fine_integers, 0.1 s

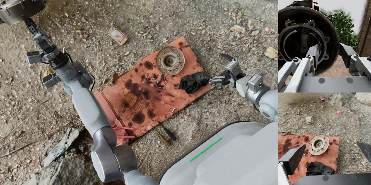R 308 -220 255, 82 10 -56, 12 -99 1, 101. L 746 246 504, 73 -4 68, -68 2 73, 40. Camera 281 149 1283, 9 -7 -99, -58 -81 0
30761,-21991,25492,-27290,-1785,-14437,10140,74611,24595,50400,6596,6173,14390,3996

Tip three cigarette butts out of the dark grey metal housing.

30761,-21991,25491,-27290,-1785,-14437,10140,74651,24799,48336,6934,6622,14326,0
